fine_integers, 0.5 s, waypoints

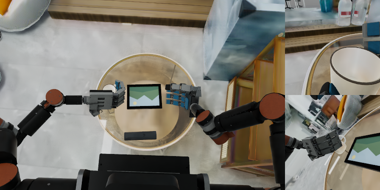R 489 -108 202, 11 99 2, -1 -1 100, 138, tips -101 -34 149, -161 -197 130, -132 -215 128, -105 -236 123. L 529 214 70, 85 14 -51, 31 -92 25, 62, tips -101 56 141, -114 139 143, -82 148 140, -52 157 134. Camera 57 -5 1236, 37 2 -93, 3 -100 -1
48878,-10846,20182,1108,21452,21769,13835,-10139,-3428,14932,-16086,-19664,12986,-13165,-21468,12767,-10477,-23602,12316,52946,21386,7041,26013,6148,15206,6244,-10054,5604,14067,-11441,13945,14293,-8238,14782,13990,-5158,15674,13427

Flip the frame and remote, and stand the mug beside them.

48878,-10844,20177,1112,21450,21752,14182,-10136,-3494,14917,-16061,-19633,13007,-13144,-21439,12786,-10459,-23576,12334,53065,22400,8568,26039,6107,15160,11767,-10246,4489,14479,-13808,17609,14073,-10774,19041,14012,-7734,20395,13822
